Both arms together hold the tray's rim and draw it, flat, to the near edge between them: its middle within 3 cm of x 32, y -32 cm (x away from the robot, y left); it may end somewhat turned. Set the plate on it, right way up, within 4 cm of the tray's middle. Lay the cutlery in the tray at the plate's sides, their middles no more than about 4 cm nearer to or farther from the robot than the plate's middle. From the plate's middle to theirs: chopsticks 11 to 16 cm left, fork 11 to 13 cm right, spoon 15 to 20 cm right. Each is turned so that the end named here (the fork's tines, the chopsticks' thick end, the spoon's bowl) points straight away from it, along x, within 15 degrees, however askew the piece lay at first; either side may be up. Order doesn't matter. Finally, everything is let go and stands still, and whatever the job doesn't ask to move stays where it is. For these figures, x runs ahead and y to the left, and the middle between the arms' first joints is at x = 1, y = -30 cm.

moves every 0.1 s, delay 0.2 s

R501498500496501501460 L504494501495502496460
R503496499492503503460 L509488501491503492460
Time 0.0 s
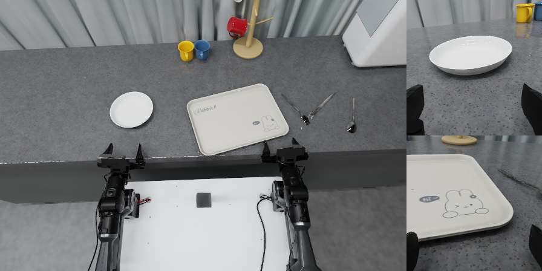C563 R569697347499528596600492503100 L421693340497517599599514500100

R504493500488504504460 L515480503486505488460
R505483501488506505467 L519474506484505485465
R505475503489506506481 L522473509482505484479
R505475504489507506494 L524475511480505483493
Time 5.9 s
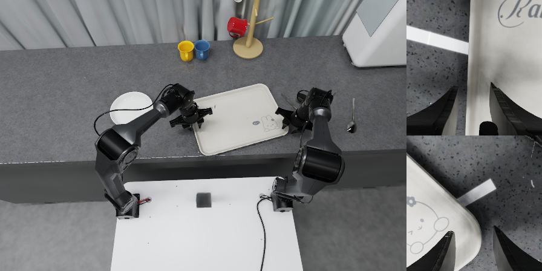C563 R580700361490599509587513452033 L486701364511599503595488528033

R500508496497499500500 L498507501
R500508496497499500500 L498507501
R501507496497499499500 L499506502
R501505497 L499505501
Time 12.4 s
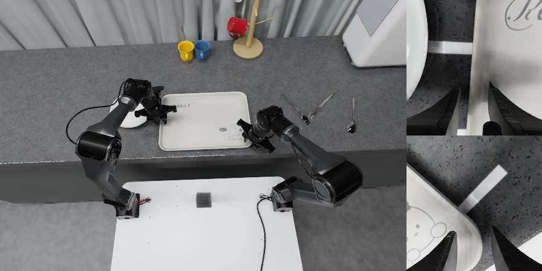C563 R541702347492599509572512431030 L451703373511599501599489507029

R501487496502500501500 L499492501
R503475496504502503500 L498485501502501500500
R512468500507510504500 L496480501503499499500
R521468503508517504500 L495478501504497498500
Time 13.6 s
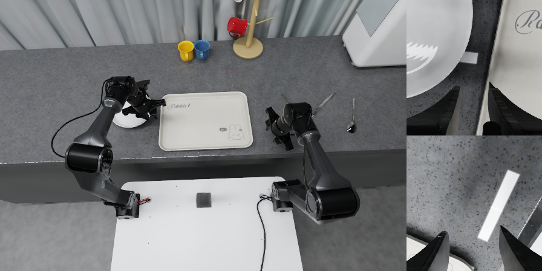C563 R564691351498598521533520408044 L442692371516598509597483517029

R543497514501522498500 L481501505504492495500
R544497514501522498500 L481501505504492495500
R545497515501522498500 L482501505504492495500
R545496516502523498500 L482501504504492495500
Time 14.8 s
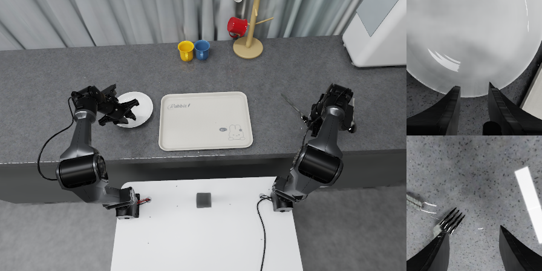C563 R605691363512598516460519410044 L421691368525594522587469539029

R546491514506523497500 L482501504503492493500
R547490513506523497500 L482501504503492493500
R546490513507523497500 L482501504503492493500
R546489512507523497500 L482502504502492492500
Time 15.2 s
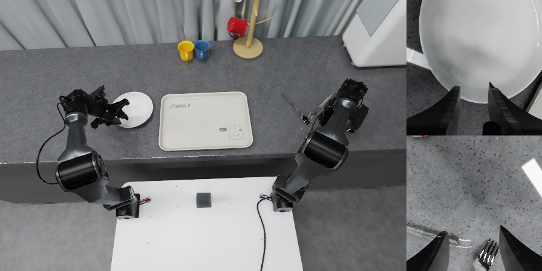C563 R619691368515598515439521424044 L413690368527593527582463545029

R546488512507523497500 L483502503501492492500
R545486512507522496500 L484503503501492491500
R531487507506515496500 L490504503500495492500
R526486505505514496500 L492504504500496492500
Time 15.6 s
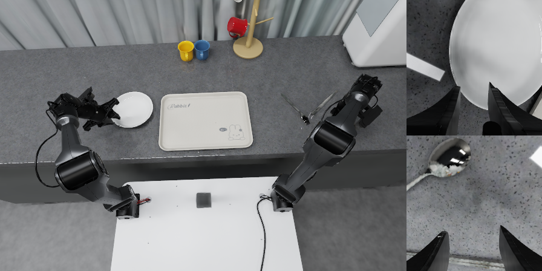C563 R633692373518597514422523443044 L406690368528590532576459550029

R525485504505513496500 L493503504500496493500
R526483505505513496500 L492502505501495493500
R520483502505510496500 L495501506501496494500
R517483501504509496500 L496501506501497494500
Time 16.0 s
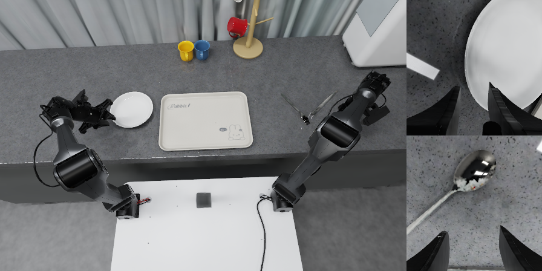C563 R641693375520597514414524456044 L402690367530589534572456553029

R515483501504508496500 L497501506501497493500
R514482502504508496500 L497501506501497493500
R513482501504507495500 L497501506501497494500
R512481500504506495500 L498501506500497494500
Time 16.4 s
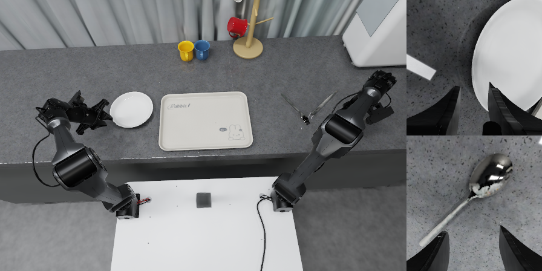C563 R646693376520597514410524463044 L399690367531588535569454555029

R512480500504506495500 L499501506500498494500
R512480500504506495500 L499500506501498494500
R509480500504505495500 L500500506501498494500
R506480499503504495500 L502500506501498495500
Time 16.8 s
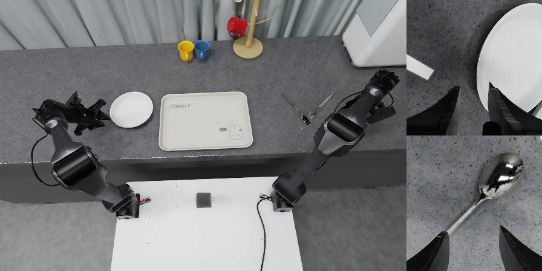C563 R649693377521597514408524470044 L397690367532588536568453556029

R504480498503502495500 L503501506500498495500
R504480498503502495500 L503501506500499495500
R503480498503501495500 L503501506501499495500
R503480498503501495500 L503501506501499495500
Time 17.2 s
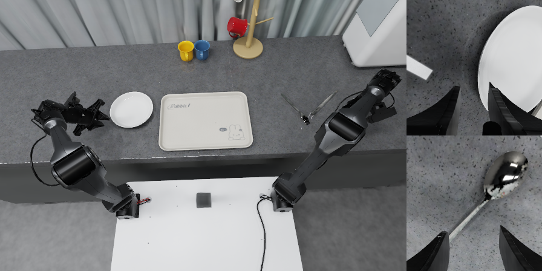C563 R650693377521597513407524471044 L397690367532588536567452557029

R502482499503501495500 L503500505500499496500
R502484499502501496500 L502500503
R501489500502500497500
R501495500
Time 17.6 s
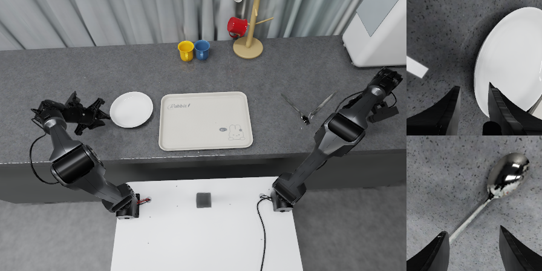C563 R650690377524596515408527473044 L398691368534587537565450557029

hold
hold
hold
hold
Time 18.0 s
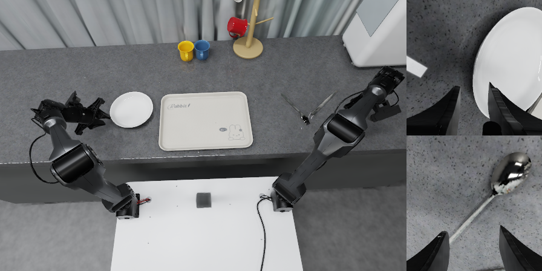C563 R651688377525595516408529473044 L398691368535586537565450557029

hold
hold
hold
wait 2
R502513500498501503500 L503508503
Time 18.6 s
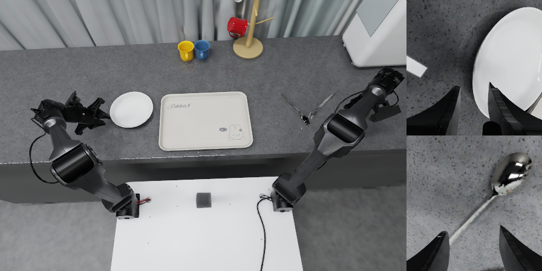C563 R651689377525595516408529473044 L398691368535586536565450557029

R504526500495501505500 L506515506499500500500
R505536500494502507500 L508522508498500499500
R506541501493502508500 L509525510
R506533501494502506500 L508523509
R505525501496501505500 L507521508499499501500
R503516501497501503500 L505516506
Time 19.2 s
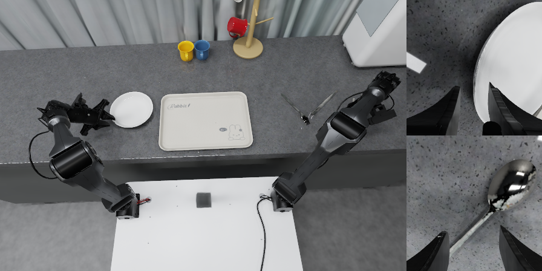C563 R652700377518598509406520472044 L401698371537586534564450558029

R502511500 L504512505
R501507500 L503509503
R501505500498501502500 L503507503
R500505499498501502460 L502505501501500501470
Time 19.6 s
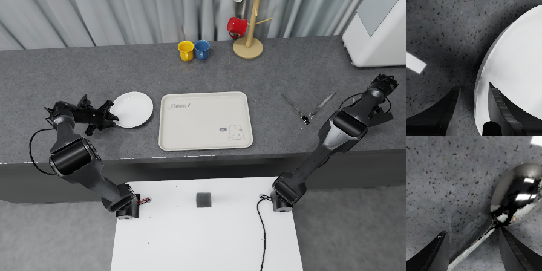C563 R653704377517598507406518472044 L402701373536587534564450559029

R499505498498501502460 L501504501501500501470
R498504497498501502473 L501503500500500501485
R497504497498500502492 L500503499
R497505497498501502500 L500502499
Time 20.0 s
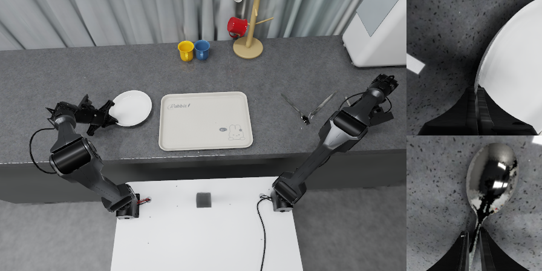C563 R654704377517598507406519472004 L402702373537586535563450559003

R497504498498501502500 L501502499
R497504498 L500502499
R498495498500501500497 L500494499
R498486499503501498497 L500486498
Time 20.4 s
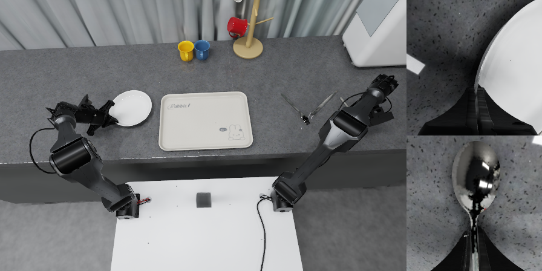C563 R654704377517598507406519472004 L402702373536586535563450559003

R498475499504500495497 L500476498
R499465500506500493497 L501466498
R500469501506500494497 L502471499
R500478501504501496497 L502481499
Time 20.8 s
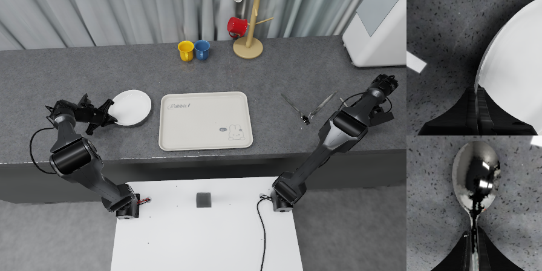C563 R653701377518598508406520472004 L402698373536587533563451560003

R501487501503501497497 L501490499
R501489501502501498497 L501492500
R501489502503500498497 L500492501
R501489502503500497497 L500493501
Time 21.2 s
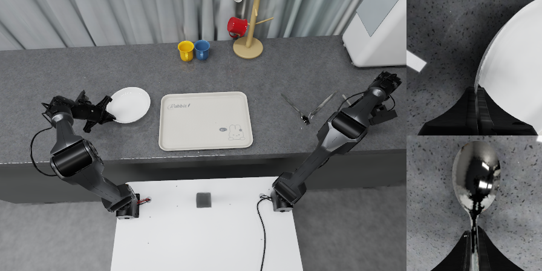C563 R653698376520598509406522473004 L402695373536587533563451560003

R501490502502500497497 L500496500
R501493502
R501497502
R501499502
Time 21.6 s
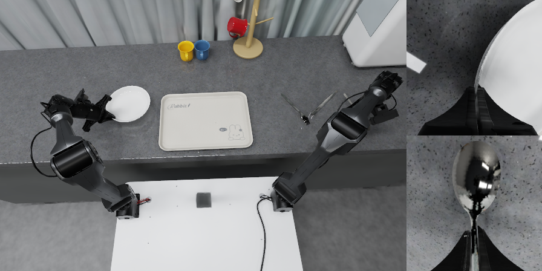C563 R653696376521597511406523473004 L403693373536587534564451559003

R501499502
R501499502
hold
hold
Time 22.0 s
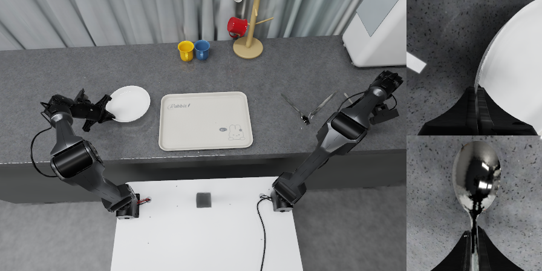C563 R653696376522597511407524474004 L403693373536587534564451559003

R490496501500492500497 L507499499
R479492502500484500497 L514497497
R470492502499478500497 L520497496
R465495503499475500497 L522499496
R463500503499475501497 L521501496
